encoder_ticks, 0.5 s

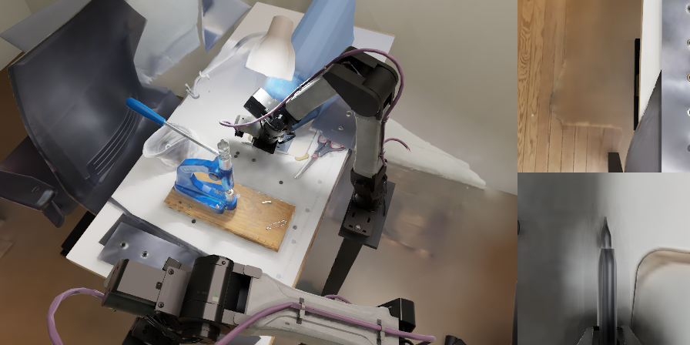R joints -12 101 44 -7 3 -20, 346 -312 13, 40 -15 -91, 9 -98 19, 7. L joints 13 73 91 -79 5 10, 270 278 323, 49 2 -87, 3 -100 0, 90. Camera 53 369 977, 22 -51 -83, -92 -39 0
1916,3202,2545,1965,2088,1824,7,2197,2879,3082,1147,2109,2163,90

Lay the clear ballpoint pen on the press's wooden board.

1934,3124,2519,1886,2090,1816,1,2197,2879,3082,1147,2109,2163,90
